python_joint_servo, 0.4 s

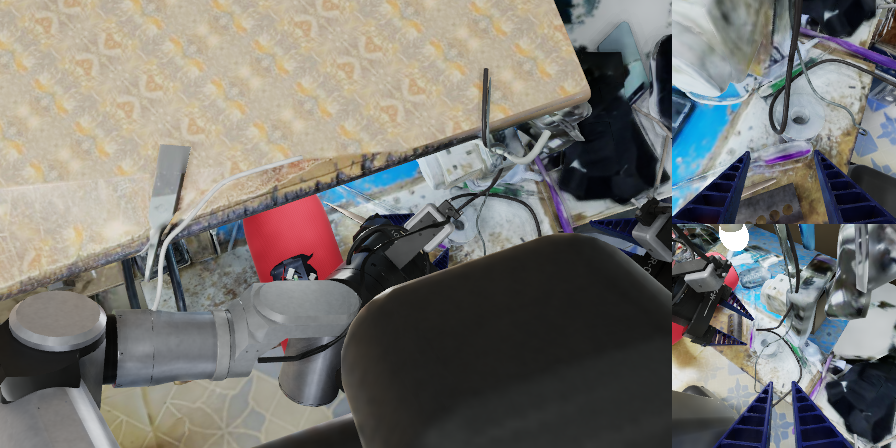R joints -13 -113 95 -144 91 39 45, 165 -262 202, 62 45 -64, 58 -81 0, 18. L joints -56 28 -100 -105 -6 44 23, 238 -114 48, 32 -64 -69, -91 -42 -3, 61. Camera 129 48 1107, 15 -5 -99, -33 -94 0
right.servo_j([-0.234, -1.981, 1.655, -2.520, 1.584, 0.682, 0.787])
right.gripper.move(0.018)
left.servo_j([-0.971, 0.495, -1.738, -1.837, -0.096, 0.764, 0.396])
left.gripper.move(0.061)

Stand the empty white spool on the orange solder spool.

left.servo_j([-0.940, 0.476, -1.729, -1.819, -0.139, 0.738, 0.395])
